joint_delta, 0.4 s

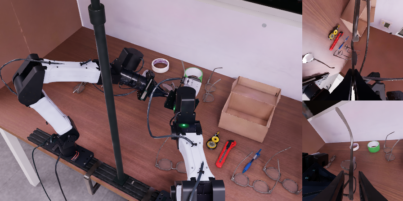R joints 31 49 33 3 1 21, 284 -74 279, 83 51 -23, 41 -84 -36, 24. L joints -32 73 50 -10 28 -95, 281 -19 239, 38 -79 -47, 53 -24 82, 4. Camera -430 -374 1021, 60 35 -72, 50 -87 0

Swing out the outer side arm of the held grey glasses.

R481422517434468505500 L514507488506524510496
